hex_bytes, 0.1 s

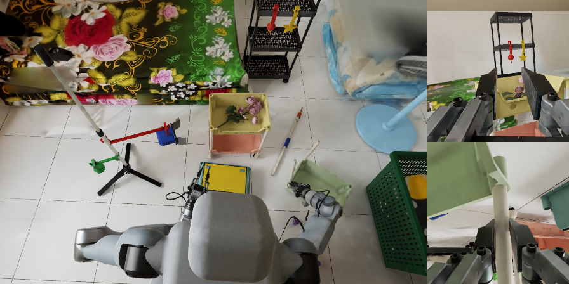R 458 1399 466, -34 68 66, -89 0 -46, 15. L -8 1080 425, 32 -33 89, 95 8 -31, 25. Camera 1535, 2 89 45, 100 -2 0

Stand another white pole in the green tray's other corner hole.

8197FF7FA80777B7FEFFF800800800800800800BF1
